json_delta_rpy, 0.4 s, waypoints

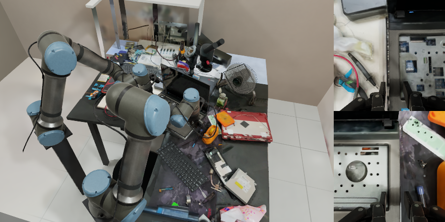R 630 -251 40, 26 4 -97, 18 -98 0, 32. L 574 70 40, 26 4 -96, 17 -99 1, 32. Camera -89 -786 1112, 46 50 -73, 73 -68 0

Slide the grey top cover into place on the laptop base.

{"right": {"position": {"x": -22.3, "y": -2.0, "z": 49.9}, "rotation": {"roll": 0.0, "pitch": 0.0, "yaw": 0.1}, "grip": 0.36}, "left": {"position": {"x": -21.9, "y": -2.3, "z": 49.6}, "rotation": {"roll": 0.0, "pitch": -0.1, "yaw": 0.0}}}
